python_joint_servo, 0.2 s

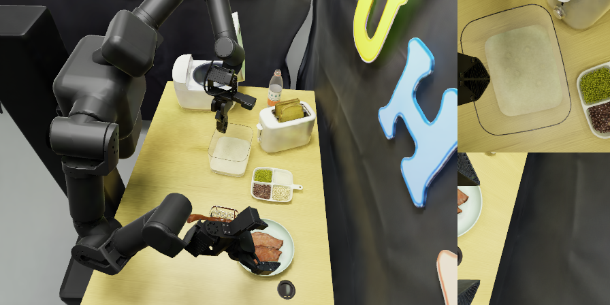R joints 4 -18 -20 -140 -3 77 36, 477 -322 222, 78 23 -58, 27 -96 -2, 108. L joints 50 137 33 -128 152 32 40, 292 178 171, -1 -5 -100, -40 -91 4, 0. Camera 360 -706 1071, -3 65 -76, 100 5 0
right.servo_j([0.072, -0.322, -0.347, -2.436, -0.061, 1.347, 0.623])
right.gripper.move(0.108)
left.servo_j([0.878, 2.387, 0.579, -2.239, 2.657, 0.567, 0.704])
left.gripper.move(0.000)

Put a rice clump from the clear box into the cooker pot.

left.servo_j([0.866, 2.422, 0.557, -2.236, 2.669, 0.553, 0.723])
